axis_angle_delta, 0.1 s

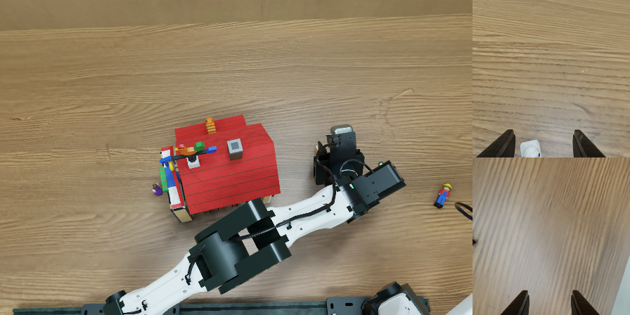R 102 -448 173, 13 -40 -91, -95 -32 0, 25. L 361 -184 64, 87 9 -49, 13 -99 5, 33. Camera 34 36 906, 34 -1 -94, -3 -100 0

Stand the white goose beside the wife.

right gripper: 2.5
left position: -0.2 0.5 -1.6; rotation: 0.94 0.35 0.00 2.8; gripper: 3.4
